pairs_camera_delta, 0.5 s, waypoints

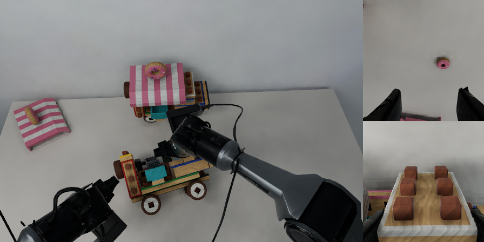R -5 78 749, -10 24 97, 96 -25 16, 63. L -213 193 655, -27 23 93, -68 64 -35, 44. Camera 800, 0 -54 -84

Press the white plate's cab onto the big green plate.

R: position x=+0 y=+0 z=+0 rotation rx=+0.3 ry=-0.3 rz=+0.1 grip=-41 | L: position x=-41 y=+6 z=+7 rotation rx=-9.9 ry=+3.8 rz=-19.3 grip=-1
